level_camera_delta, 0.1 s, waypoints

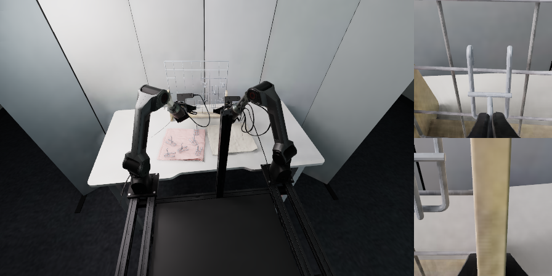R 121 692 980, 0 41 91, 100 -1 0, 11. L -149 660 962, -9 37 92, 100 1 9, 2. Camera 780, 0 70 72, 100 0 0

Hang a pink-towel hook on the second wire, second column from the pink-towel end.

R500500500500501502489 L497506506500499500498
